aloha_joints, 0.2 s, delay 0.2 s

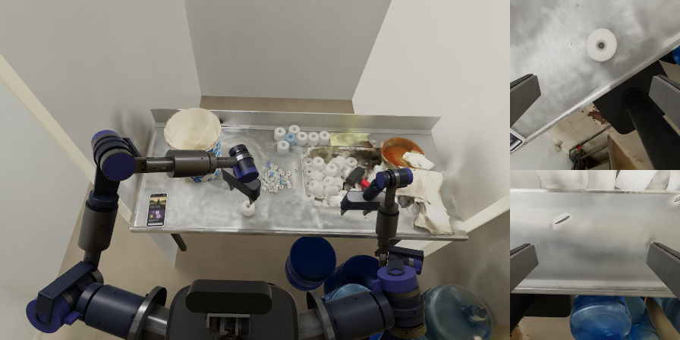R joints 125 -59 -75 -106 31 143 10, 424 -467 182, 5 2 -100, 2 -100 -1, 90. L joints -48 96 47 -83 -152 60 -30, 431 6 311, 4 -1 -100, -60 -80 -2, 90. Camera -105 -38 1377, 52 0 -85, 2 -100 2
[-0.833, 1.678, 0.818, -1.451, -2.651, 1.040, -0.525, 1.00, 2.187, -1.034, -1.308, -1.850, 0.546, 2.501, 0.173, 1.00]

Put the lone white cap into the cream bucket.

[-0.749, 1.783, 0.875, -1.411, -2.637, 0.946, -0.538, 1.00, 2.180, -1.033, -1.305, -1.855, 0.547, 2.501, 0.173, 1.00]
